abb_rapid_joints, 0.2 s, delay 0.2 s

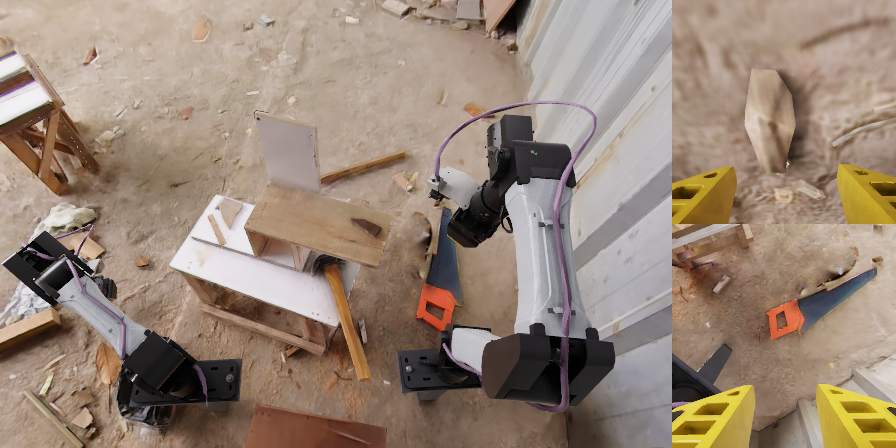R joints -9 67 76 -87 -6 -57, 199 -277 510, 24 7 -97, 74 -66 13, 35. L joints 52 176 125 -42 0 41, 291 637 27, -4 -4 -100, 19 -98 3, 57. Camera -174 -24 1132, 53 -3 -85, -5 -100 0
T_ROB_R: MoveAbsJ [-8.6,66.6,76.4,-86.9,-6.1,-56.5], vmax, fine, tool0;
T_ROB_R: g_MoveTo 35.3;
T_ROB_L: MoveAbsJ [51.7,175.7,125.1,-42.1,-0.3,40.5], vmax, fine, tool0;
T_ROB_L: g_MoveTo 57.0;

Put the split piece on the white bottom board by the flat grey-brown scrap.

T_ROB_R: g_MoveTo 34.9;
T_ROB_L: MoveAbsJ [51.8,182.2,132.4,-40.5,0.1,46.5], vmax, fine, tool0;
T_ROB_L: g_MoveTo 55.7;
